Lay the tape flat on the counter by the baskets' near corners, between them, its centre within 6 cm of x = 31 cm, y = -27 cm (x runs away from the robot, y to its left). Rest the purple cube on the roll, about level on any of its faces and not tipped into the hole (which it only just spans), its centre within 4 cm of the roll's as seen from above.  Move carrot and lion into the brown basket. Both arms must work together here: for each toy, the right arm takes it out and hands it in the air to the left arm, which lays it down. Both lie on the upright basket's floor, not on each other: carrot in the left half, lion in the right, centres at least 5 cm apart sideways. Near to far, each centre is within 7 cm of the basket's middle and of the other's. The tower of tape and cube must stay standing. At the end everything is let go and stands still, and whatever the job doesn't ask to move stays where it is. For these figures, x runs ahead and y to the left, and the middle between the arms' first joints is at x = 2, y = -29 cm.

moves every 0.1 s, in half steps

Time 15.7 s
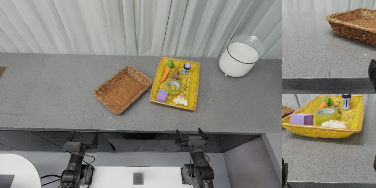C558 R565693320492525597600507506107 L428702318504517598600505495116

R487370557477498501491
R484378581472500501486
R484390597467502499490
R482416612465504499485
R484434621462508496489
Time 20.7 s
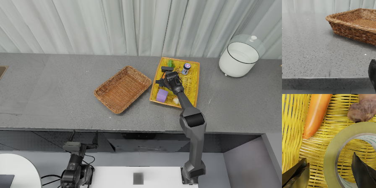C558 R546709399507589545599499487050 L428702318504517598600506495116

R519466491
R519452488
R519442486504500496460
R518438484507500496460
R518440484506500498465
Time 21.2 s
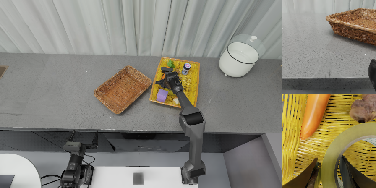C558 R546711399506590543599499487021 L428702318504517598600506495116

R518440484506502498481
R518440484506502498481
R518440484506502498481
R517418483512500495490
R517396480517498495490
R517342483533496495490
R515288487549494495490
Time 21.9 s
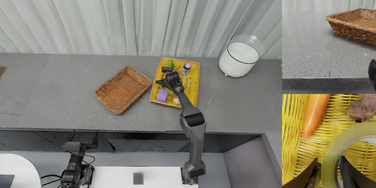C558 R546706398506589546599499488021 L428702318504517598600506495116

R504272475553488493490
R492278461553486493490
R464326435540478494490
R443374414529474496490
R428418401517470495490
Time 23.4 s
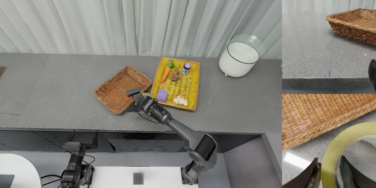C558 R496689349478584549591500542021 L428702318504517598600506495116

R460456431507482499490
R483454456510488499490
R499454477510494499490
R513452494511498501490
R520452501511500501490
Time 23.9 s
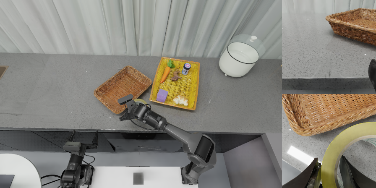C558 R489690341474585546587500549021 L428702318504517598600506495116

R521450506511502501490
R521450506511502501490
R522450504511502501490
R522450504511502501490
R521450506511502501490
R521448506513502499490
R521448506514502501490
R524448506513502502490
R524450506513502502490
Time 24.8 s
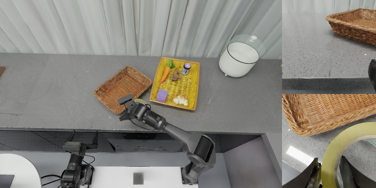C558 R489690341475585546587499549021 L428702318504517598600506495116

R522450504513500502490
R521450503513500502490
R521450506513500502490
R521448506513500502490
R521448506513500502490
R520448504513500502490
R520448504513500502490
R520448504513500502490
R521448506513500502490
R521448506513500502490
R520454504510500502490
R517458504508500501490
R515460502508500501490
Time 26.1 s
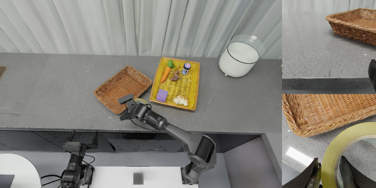C558 R489689341475585547587499549021 L428702318504517598600506495116

R515460502508500501490
R515462502508500501490
R515464502508500501490
R515484502506500500490
R515504502503500497490
R513530502499498496490
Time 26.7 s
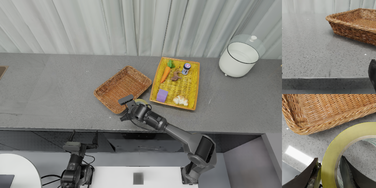C558 R490691341476585546587498549021 L428702318504517598600506495116

R510546505497498497490
R508558506496500496490
R508560506495500494490
R505554506496500496490
R507546507496500498490
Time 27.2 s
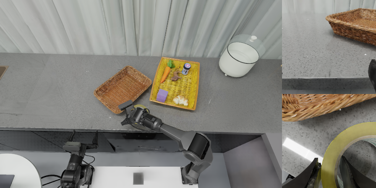C558 R490708340480589540586497550021 L428702318504517598600506495116

R507530507
R508518506
R508500506
R508486506505502503490
R511482506506502500525
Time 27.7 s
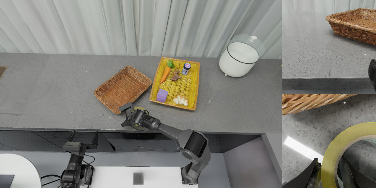C558 R489714341479590539586499550023 L428702318504517598600506495116

R512484505504502499525
R514484504504502499519
R514484501
R514486501
R514486501
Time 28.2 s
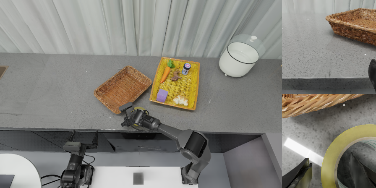C558 R489713341478589540587499550044 L428702318504517598600506495116

R514486501
R514464501504504499500
R515440502506504500500
R517404501511506504500
R520376498514508504500
R540368510518520505506
R560370522521530506506
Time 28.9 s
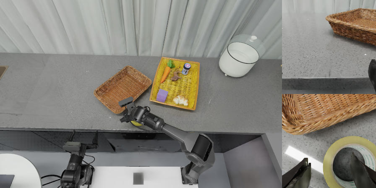C558 R490696343477585547589499545048 L428702318504517598600506495116

R595406547521546506510
R621436567522558504507
R638460581523566501511
R645474583523568499508
R648478583523568496511
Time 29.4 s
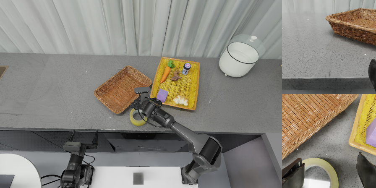C558 R510687357494576564600500509065 L428702318504517598600506495116

R649478582522568494508
R643476574522564491510
R635478565519562488507
R605482546515548487505
R583480531511536488500
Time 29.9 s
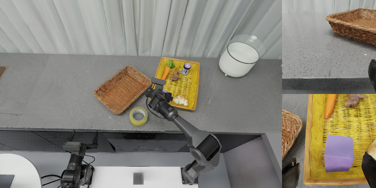C558 R530686370519569570596501472077 L428702318504517598600506495116

R559478515508522488500
R545478506506514489500
R537478499505512490500
R534478499505510490500
R534480499504510489500
R534480499504510489500
R534478499504510489500
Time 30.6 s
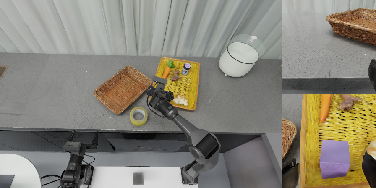C558 R532686372522568570595501469078 L428702318504517598600506495116

R536478498504510489500
R536478498504510489500
R536480498504510489500
R536480498504510489500
R536480498504510489500
R536480498504510489500
R536480498504510489500
R530482498503508492500
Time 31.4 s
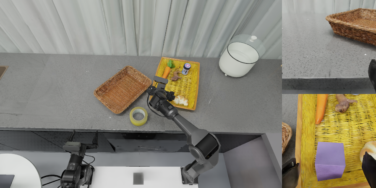C558 R535685372526567569594498467078 L428702318504517598600506495116

R520484498503504495500
R511488498
R507490499
R506490498
R506492498
R506492498
R506492498
R506492498
R506492498
R506492498
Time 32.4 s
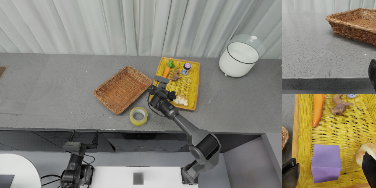C558 R536684372527566569594497466078 L428702318504517598600506495116

R504494499
R504494499
R505516509496504504500
R506536519488506508500
R502562530477508513500
R496580535471506515500
R492582531468502518500
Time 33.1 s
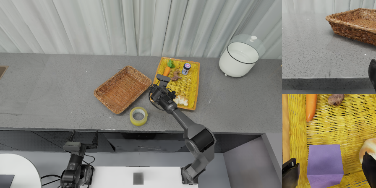C558 R538694376528576559591498460078 L428702318504517598600506495116

R493574525469498519500
R492560518471496518500
R489550512473496518500
R488530505484496515500
R490514498490498509500
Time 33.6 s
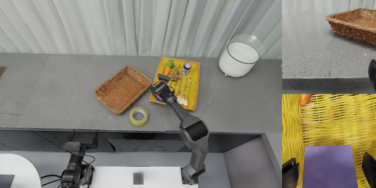C558 R538705380521587545592499460078 L428702318504517598600506495116

R492502494495498507460
R492498494497498505460
R492498494497498505460
R493498495498498504460
R493498495500498506460
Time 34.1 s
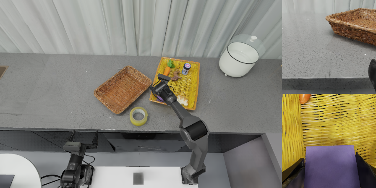C558 R538705380520587544592499460056 L428702318504517598600506495116

R492498494500500506460
R495478497507498502490
R494458500514496498490
R494426502526494493490
R496400504536492489490
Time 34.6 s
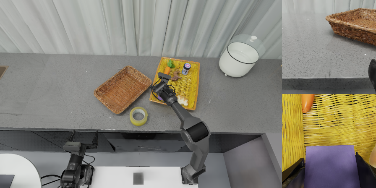C558 R539699381523583551592498461056 L428702318504517598600506495116

R484394490542482487490
R473398476543472489490
R452434449535458491490
R435466429524448494490
R425494415517442495490
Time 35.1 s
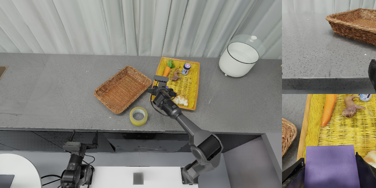C558 R533685372515567573598497483056 L428702318504517598600506495116

R419506409513438497490
R418510407511436498490
R418512407511436498490
R417512406510436499490
R417514403510438499490
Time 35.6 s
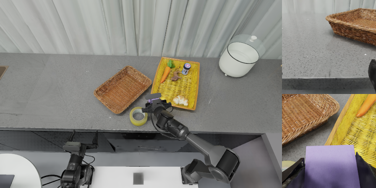C558 R519686353485561578597494523056 L428702318504517598600506495116

R423514413508444501490
R431514422508450501490
R447512443506462500490
R459510459503472500490
R472510477499482501490
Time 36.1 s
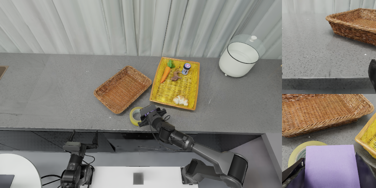C558 R510687341466556575588492547056 L428702318504517598600506495116

R478510487499488501490
R481510490497492503490
R484512490497494503490
R485510492497494503490
R483510493497494503490
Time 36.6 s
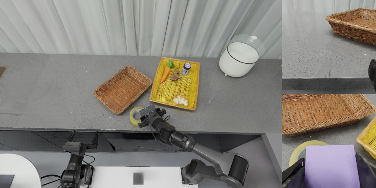C558 R510687341464556575587490548056 L428702318504517598600506495116

R482510492496494504490
R482510492496494504490
R482510492496494504490
R483510493494496502490
R483510493494496502490
R485510492494496502490
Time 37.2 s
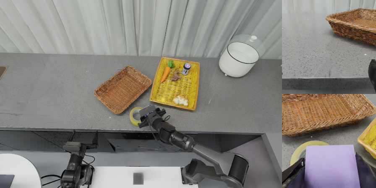C558 R510687340464556575587491549056 L428702318504517598600506495116

R483510493497496503490
R483510493497496503490
R486510493494496502490
R486512493494496502490
R485512492494496502490
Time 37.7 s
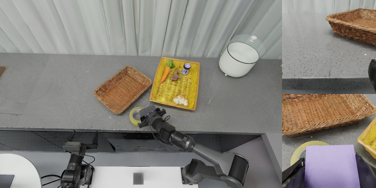C558 R509687340464556575587491549056 L428702318504517598600506495116

R483510493496496501490
R483510493496496501490
R486510493494496502490
R486510493496496501490
R485510495496496501490
R485510495496496504490
R485510495497496503490
R483510493496496501490
R477524499494496505490
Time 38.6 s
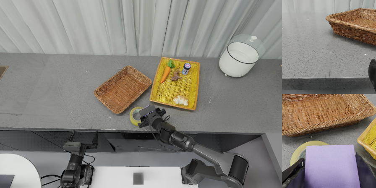C558 R509686340464556575587491549056 L428702318504517598600506495116

R473540505493496507490
R468554509491498508490
R467564514491498508490
R474562510491498508490
R481556503491498505490
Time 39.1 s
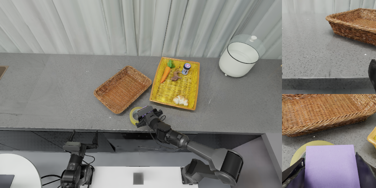C558 R506694343461555574587495549056 L428702318504517598600506495116

R489548499491500502490
R493542498493502501490
R496532498493502501490
R497526497493500501490
R496522496494500500524
